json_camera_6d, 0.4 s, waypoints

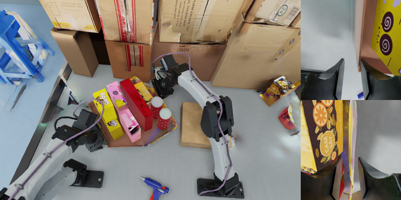R 43 -9 957, -46 33 82, 79 -28 55, 28. L -213 201 840, 16 22 96, 84 -55 -1, 29. Camera 901, 3 -51 -86
{"right": {"position": [0.043, -0.009, 0.957], "rotation": [-0.413, -0.901, 0.132, 0.786, -0.279, 0.552], "gripper": 0.028}, "left": {"position": [-0.213, 0.201, 0.840], "rotation": [-0.526, -0.806, 0.269, 0.835, -0.550, -0.013], "gripper": 0.029}}

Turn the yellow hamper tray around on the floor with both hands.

{"right": {"position": [0.039, -0.012, 0.963], "rotation": [-0.392, -0.915, 0.096, 0.796, -0.284, 0.534], "gripper": 0.015}, "left": {"position": [-0.208, 0.194, 0.855], "rotation": [-0.546, -0.803, 0.237, 0.822, -0.569, -0.034], "gripper": 0.015}}
